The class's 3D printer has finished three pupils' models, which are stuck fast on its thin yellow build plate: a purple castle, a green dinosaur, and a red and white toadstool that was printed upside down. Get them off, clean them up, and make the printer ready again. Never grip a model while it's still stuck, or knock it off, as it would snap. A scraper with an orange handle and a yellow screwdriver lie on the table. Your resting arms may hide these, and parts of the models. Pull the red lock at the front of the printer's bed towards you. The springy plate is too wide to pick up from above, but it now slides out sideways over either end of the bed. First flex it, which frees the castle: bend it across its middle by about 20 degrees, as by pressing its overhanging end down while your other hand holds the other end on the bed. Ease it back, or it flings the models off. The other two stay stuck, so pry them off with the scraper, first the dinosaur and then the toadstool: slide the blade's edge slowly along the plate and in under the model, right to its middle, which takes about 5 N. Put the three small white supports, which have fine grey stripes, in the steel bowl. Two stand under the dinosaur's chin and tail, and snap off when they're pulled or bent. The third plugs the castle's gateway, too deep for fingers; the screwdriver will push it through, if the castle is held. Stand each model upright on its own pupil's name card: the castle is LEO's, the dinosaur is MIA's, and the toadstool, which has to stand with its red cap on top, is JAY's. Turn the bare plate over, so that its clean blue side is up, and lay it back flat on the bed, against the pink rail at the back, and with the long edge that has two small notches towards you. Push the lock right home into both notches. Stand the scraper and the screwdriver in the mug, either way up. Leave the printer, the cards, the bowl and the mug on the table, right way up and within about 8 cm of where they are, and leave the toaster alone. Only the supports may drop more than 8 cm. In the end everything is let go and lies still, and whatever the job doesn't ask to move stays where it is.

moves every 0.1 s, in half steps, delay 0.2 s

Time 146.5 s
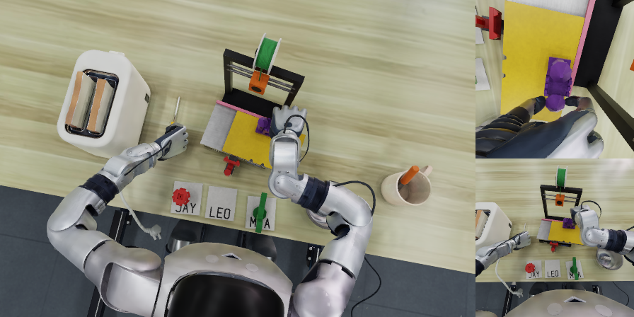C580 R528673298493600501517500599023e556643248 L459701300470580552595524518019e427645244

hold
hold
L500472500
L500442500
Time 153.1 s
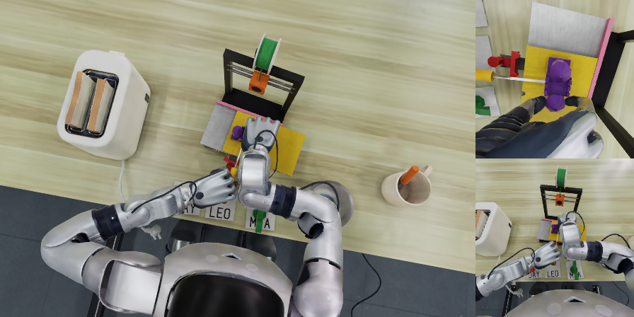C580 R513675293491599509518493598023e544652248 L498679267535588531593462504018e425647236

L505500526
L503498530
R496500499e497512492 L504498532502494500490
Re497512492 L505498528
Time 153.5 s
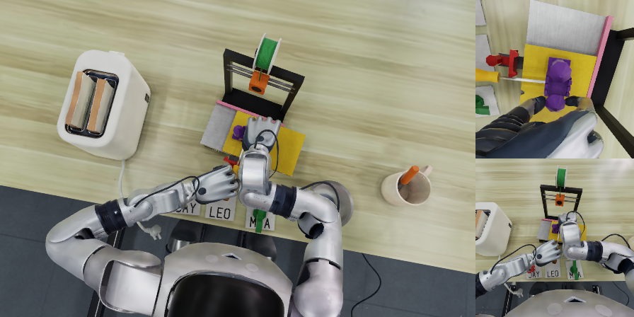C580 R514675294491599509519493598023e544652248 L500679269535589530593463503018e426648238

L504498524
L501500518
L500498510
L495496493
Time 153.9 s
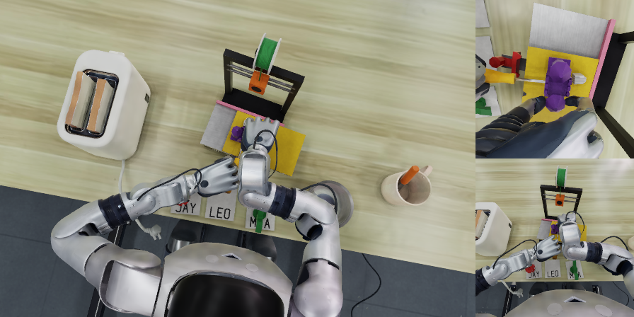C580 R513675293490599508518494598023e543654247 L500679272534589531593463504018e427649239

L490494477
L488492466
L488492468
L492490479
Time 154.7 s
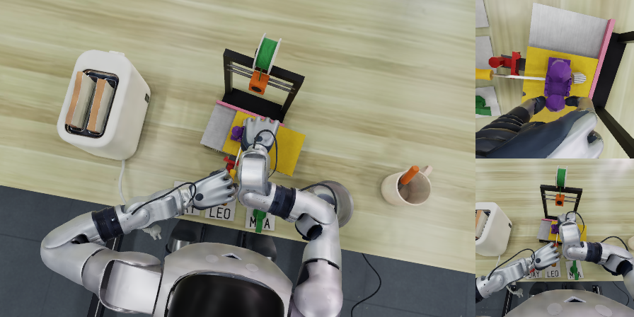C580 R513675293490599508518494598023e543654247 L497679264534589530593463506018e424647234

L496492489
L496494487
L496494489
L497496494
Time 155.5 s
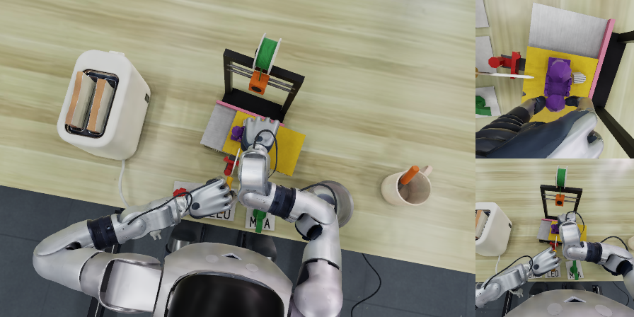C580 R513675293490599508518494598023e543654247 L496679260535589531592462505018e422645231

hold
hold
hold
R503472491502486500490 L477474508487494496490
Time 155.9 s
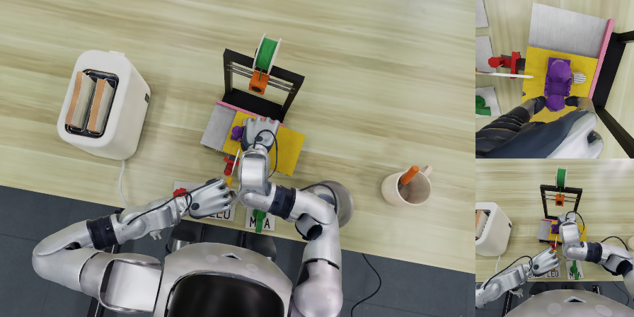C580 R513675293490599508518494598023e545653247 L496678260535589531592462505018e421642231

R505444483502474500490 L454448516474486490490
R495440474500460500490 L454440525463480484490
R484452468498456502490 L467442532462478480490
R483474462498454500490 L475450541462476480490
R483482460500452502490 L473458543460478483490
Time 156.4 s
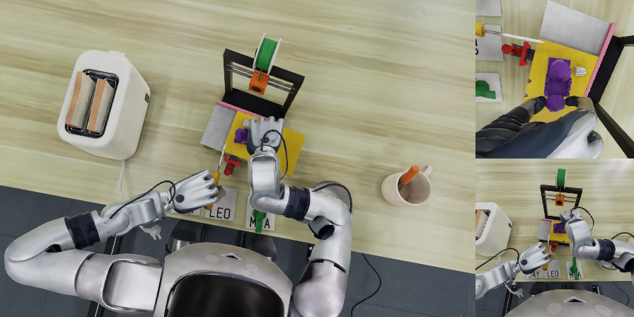C580 R515668290491599506500494600023e551650246 L488670264536591519590460520018e419630232

R480492457500450500490 L472462550460476483490
R478496457500450502490 L472464550460476483490
R473498454500450502490 L476464547462476482490
R473502452500452502490 L478464547463476484490
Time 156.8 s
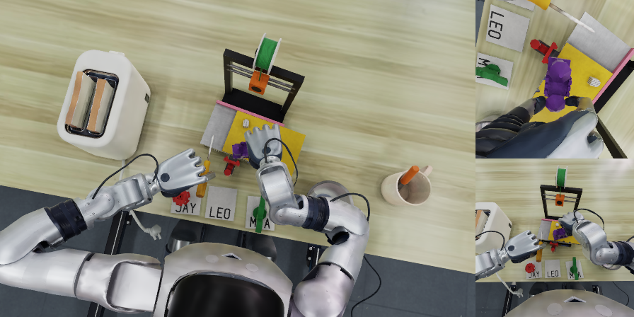C580 R513666283491600503473495596023e558649242 L483664270543590502582460540018e419622235

R464504450500452500490 L482464546463476484490
R462508446500452500490 L484464546463476484490
R455516441500450500490 L487464543463476484490
R451524434498450498490 L491464542463476484490
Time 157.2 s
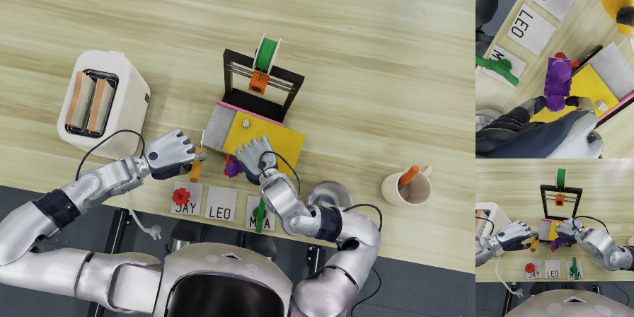C580 R508668275490600500448495585023e562649239 L481659276551585488573465559018e419620236

R463516454498468500490 L494474532476484488490
R465520453498470500490 L495476531476484488490
R460528448498466500490 L496474533472480489490
R468522459500472500490e488522490 L497476529480484489490
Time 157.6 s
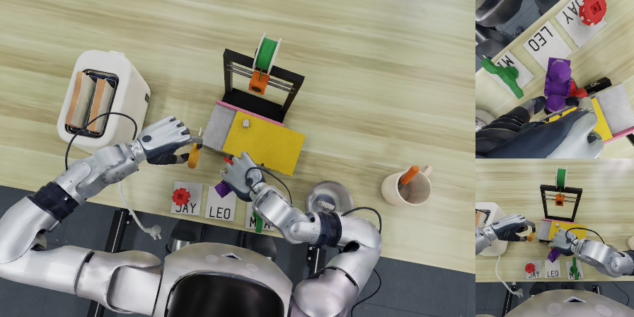C580 R502671266491600497431496572023e562651237 L480655280558579477565473571018e419621237

R479534471500484500490e492526479 L496480525480484491490
R488546480500492500490 L496480525482486491490
R489550484502492500490 L497476527482486491490
R491544481502492500490 L496480523484488491490
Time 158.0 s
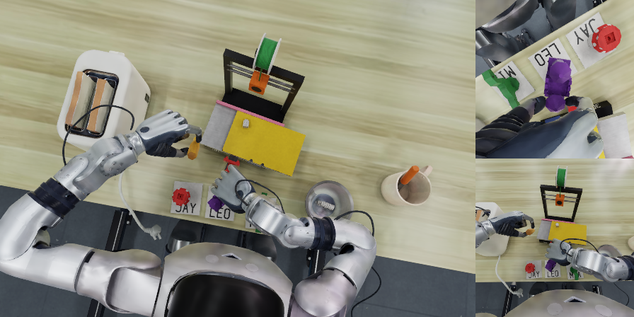C580 R498678260492600495422497563023e561654234 L481652283563572472558481580018e420622238

R492526487 L497484519491490494490
R494510491 L498480523486488492490
R495500495 L501476526482486491490
R495498495 L501474526480484489490
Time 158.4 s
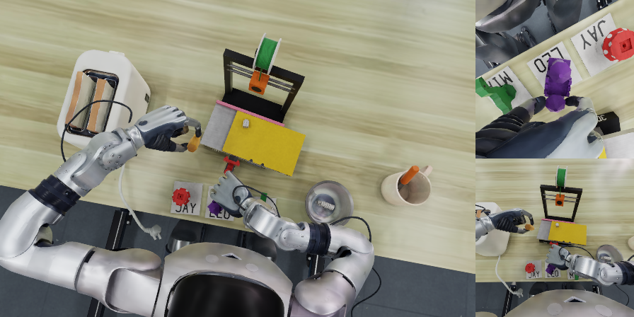C580 R498684259493600496421497561023e561656232 L481651285567568468553487584018e420622240

R495498495 L496482521486488492490
R495498495 L495482519488490492490
R495498495 L498478521488490492490
R497498494 L498476525486488490490
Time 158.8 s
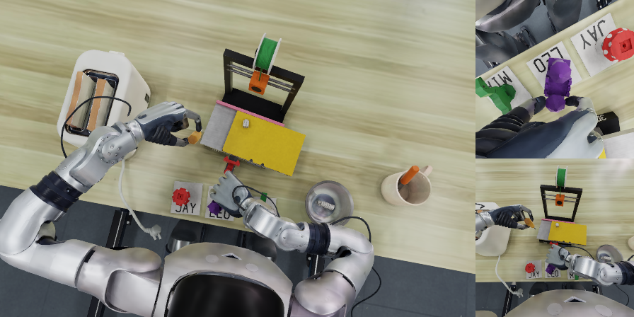C580 R497684259493600496421497561023e561656232 L481649287571561465547495588018e420623241

R497498494 L498478525486486490490
R497498494 L498480521488488492490
R497500494 L497484517495492495490
R497498494 L496486513
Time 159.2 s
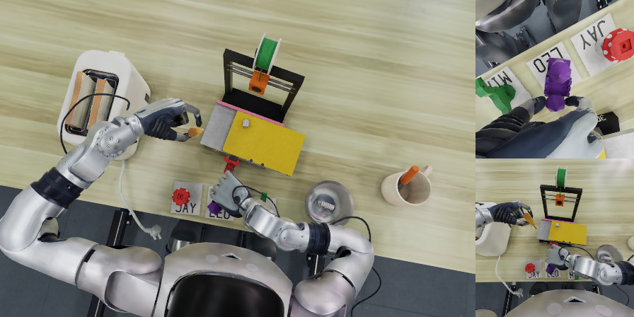C580 R497684259493600496421497561023e561656232 L482647290575555464542501591018e421624242

R497500496 L498486511
R497498496 L498486511
R497500496 L498486511
R497500496 L498484511
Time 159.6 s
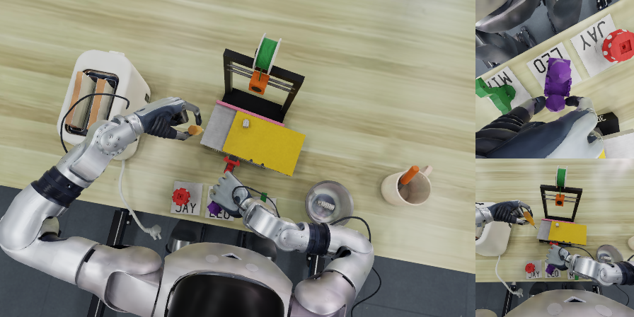C580 R497684258493600496421497561023e561656232 L482647290576555464541503591018e421624243

R497500496 L496484511
R497500496 L496486511
R497500496 L498484511
L498486511
L496486511
L496486511
L498486511
R500520500494500501490 L514486508
R502540502490502500490 L527488505
R504546501489502498490 L539490501
R504538501493502497490 L541492501
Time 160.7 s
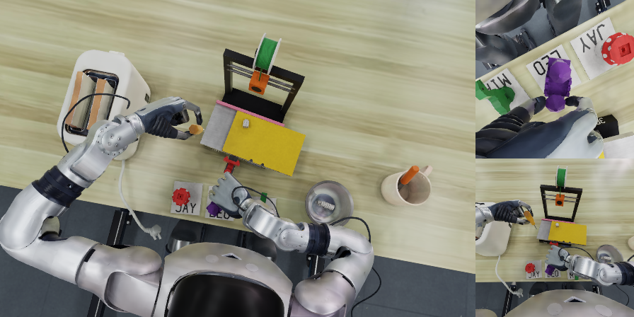C580 R497686258492599493420497560023e561656231 L484646290576554464541502591018e422625244

R502528502 L541494503
R502526502 L539494503
R502516502 L539494501
R502508502 L539494501
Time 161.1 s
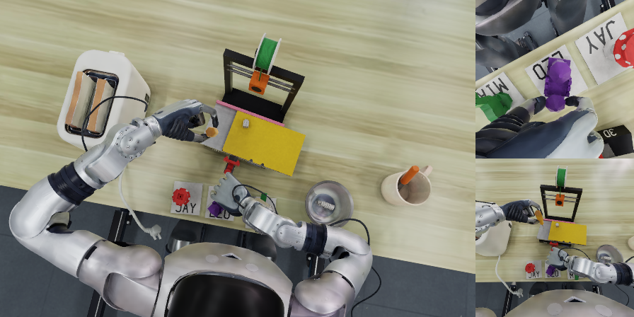C580 R497692258492599490421500561023e560657230 L492647288576553464541502591018e424627248

R503504504502502498520 L541494501
R502504502502502498520 L539496503
R502504502502502498514 L539496503
R503502504 L539494503
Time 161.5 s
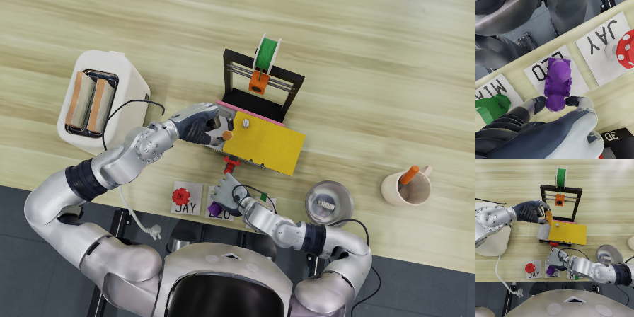C580 R497692258492599490421499561033e560658230 L500647287576554464541502591018e427630253

R505474503 L525492506
R505444503 L510492508
R512420508500502502500 L502490510
R524418510499504504500 L503488508
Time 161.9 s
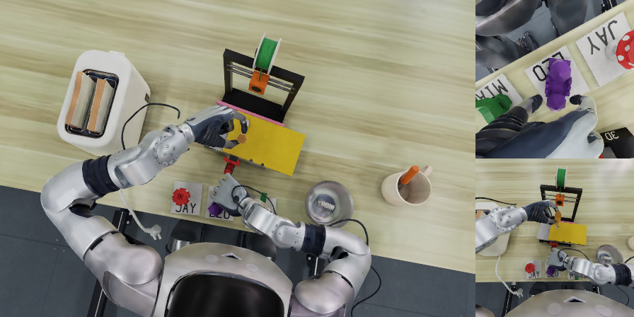C580 R497689258493599491421500561035e561657231 L504648286576554464541503591018e431632256

R522446508 L503486508
R533454512496504509500 L503486508
R548454520496506511500 L503486508
R561444524497506515500e553450466 L503486508
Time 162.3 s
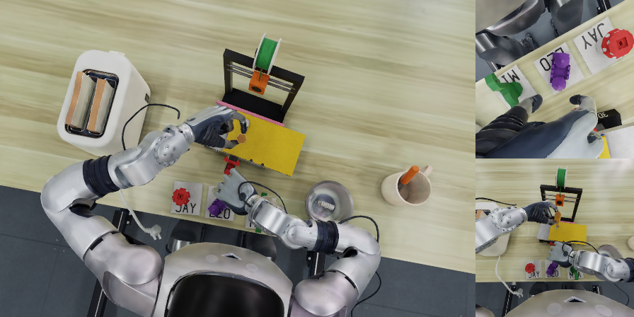C580 R501678259490599489422499562035e565651231 L504648286576555465540503591018e431632256

R555440523495504517500e544450464 L503486508
R557440522495504517500 L503486508
R555444525497506517500 L504486509
R538458520498504513500 L501488508
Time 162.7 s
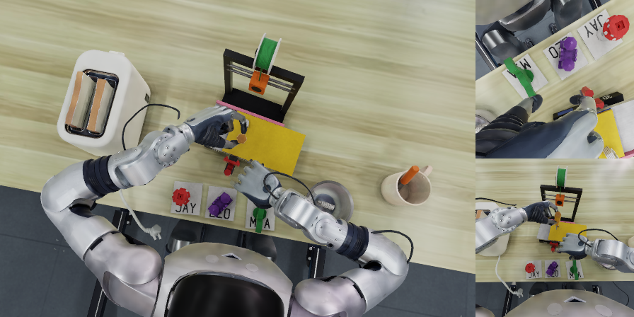C580 R512669262482597486424495565035e572643226 L504648286576555465541503591018e431632256

R531466517498504511496 L499492508
R533470516497504509500 L499492506
R536470518497506509500 L499494506
R529474515497506507500 L499494506
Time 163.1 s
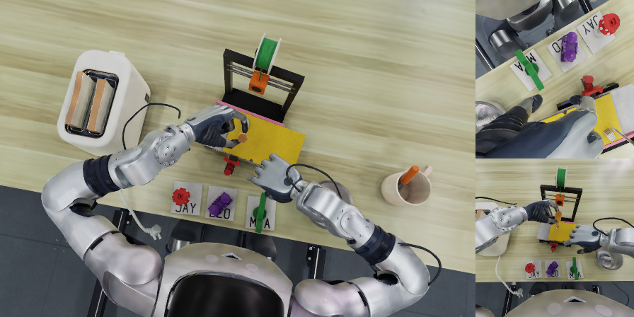C580 R517664264476596485425492566035e576637222 L505647286576554465541502591018e431632257

R525478514499506506500 L499494506
R523482514501506504500 L499494506
R521484515501506504500 L499494506
R521484513501506504500 L499494506
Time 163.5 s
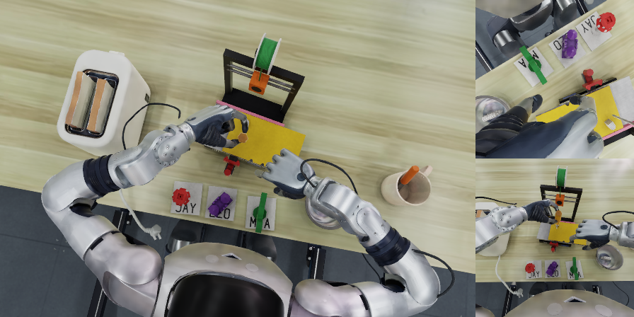C580 R522660265472595484427490567034e577634220 L505647286576554465541502591018e431632257

R521484513498506502500 L499494506
R521484513 L499494504
R516486511 L501496504
R514490510
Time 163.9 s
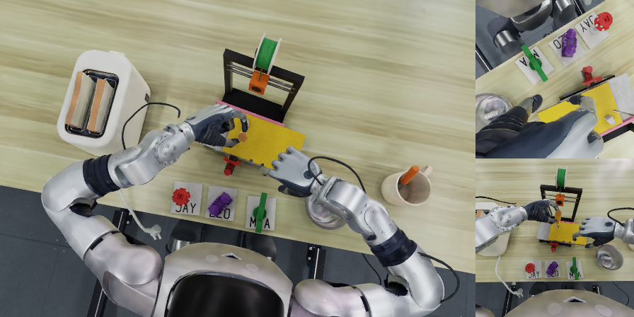C580 R524659266470594483428489568034e578632219 L505647287577554465540501591018e431632257

R510492510
R510492510
R510492510
R510492508
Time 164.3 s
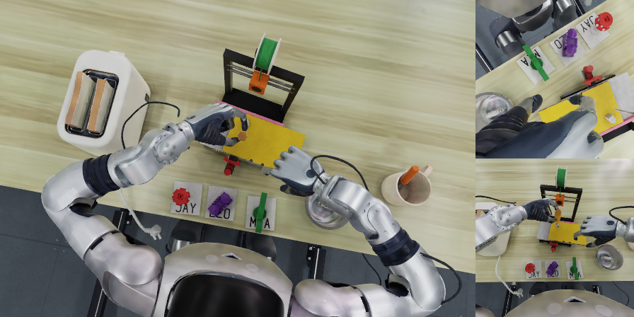C580 R524658266470594482428490568034e578632219 L505646287577554466540501592018e431632257

R510492508
R510492508
R508492509
R508492509
R508494509
R508496509
R505496507
R505496505
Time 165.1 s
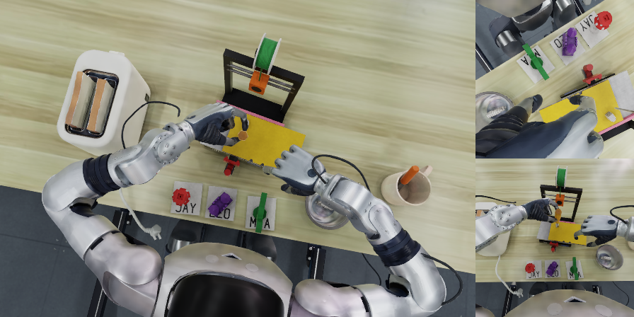C580 R525658267470594483428490569034e578632219 L505646287577554466540501591018e431632257

R505496507
R505494505
R505496505
R505496505
R503496506
R503496506
R505496505
R505496505
R502488514503506506500e498504502
R494472536503516516500e494516513
R487450561498528533500e489530530
R482430579490538548500e480542544
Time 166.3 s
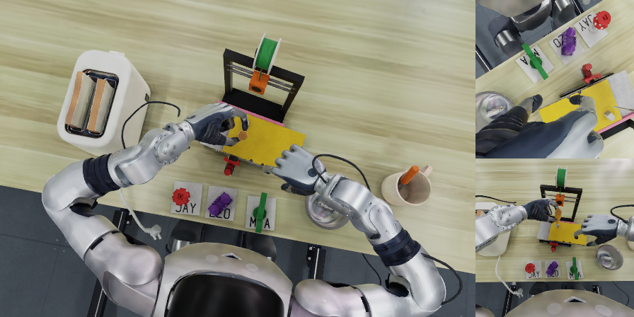C580 R524656268466593484430486570034e577634221 L505646287577554466540501591018e431632257

R480414583480542560500e471546552
R481410577470538568500e463546555
R485416562462530570500e457542554
R486430545457520565500e458534548
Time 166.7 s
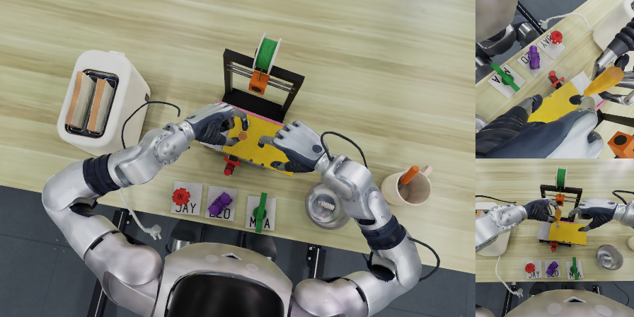C580 R518643281434573486453474584034e572641228 L505646287577554466540501591018e431632257

R489444530461510554500e462524539
R495462517472506536500e474512527
R502480510487502517500e488504512
R503490506497502505500
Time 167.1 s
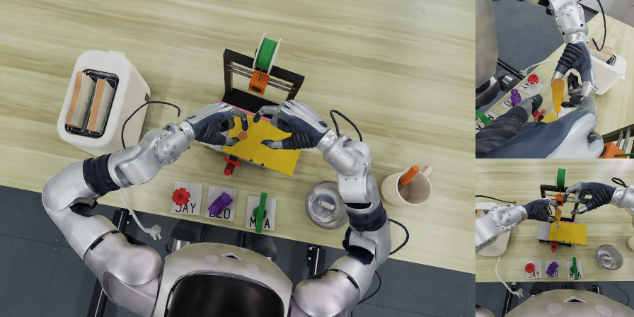C580 R515634287412542478468481593034e566647236 L505646287577554466540501591018e431632257

R503492504
R500492502
R500492500
R500492500
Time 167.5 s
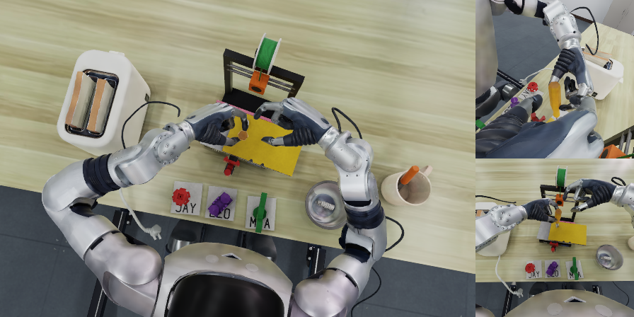C580 R515633287411540478469483593034e565648236 L505646287577554466540501591018e431632257

R500492500
R500492502
R500492502
R500494502
R500496502
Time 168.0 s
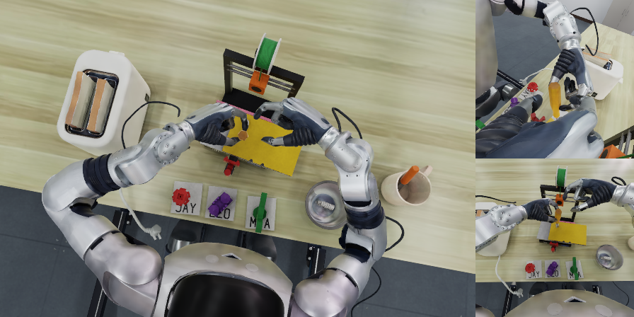C580 R515633287411540478469482593034e565648237 L505646287577554466540501591018e431632257

R500496502
R500496502
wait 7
R485508495
R474514490
R469518487
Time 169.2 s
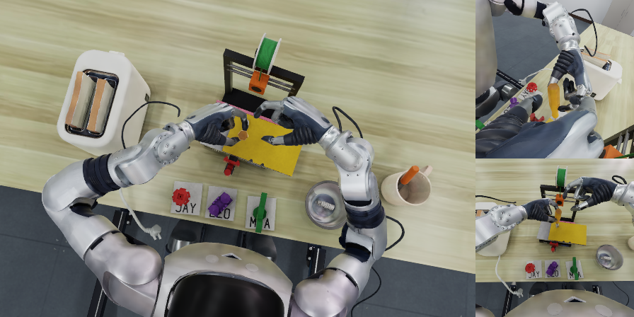C580 R514632287411539479469481593034e565648237 L505646287577554466540501591017e431632257

R474522490
R478520492
R481518493
R483516495
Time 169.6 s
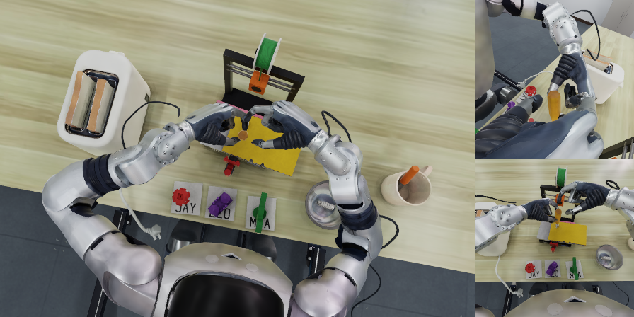C580 R510634286411539478469481593034e563649237 L505646287577554466540501591017e431632257

R485516495
R485516495
R485516495
R489512496
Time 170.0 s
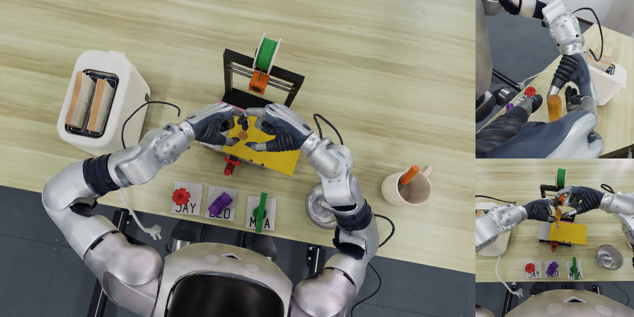C580 R507636285411539478469481593034e563650237 L505646287577554466540501591017e431632257

R493510497
R498508498
R498508498500500498468
R498508498500500498468
